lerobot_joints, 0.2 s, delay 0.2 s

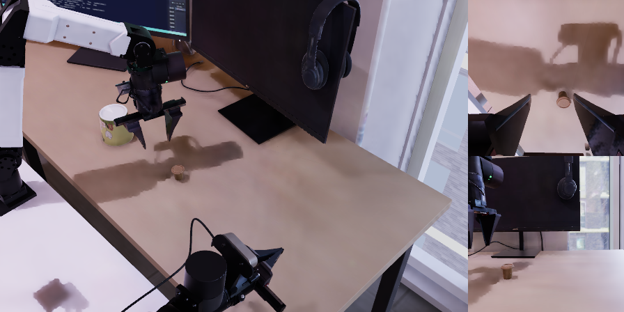R joints -27 104 80 -63 7 -99, 295 -174 88, -4 -11 -99, 95 -30 -1, 57. Camera -254 -951 862, 54 52 -66, 69 -72 -1
{"j1.pos": -26.8, "j2.pos": 104.5, "j3.pos": 80.1, "j4.pos": -63.4, "j5.pos": 6.9, "j6.pos": -99.5, "grip.pos": 66}

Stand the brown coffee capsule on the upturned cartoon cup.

{"j1.pos": -47.7, "j2.pos": 123.1, "j3.pos": 105.4, "j4.pos": -79.4, "j5.pos": -16.6, "j6.pos": -116.3, "grip.pos": 65}
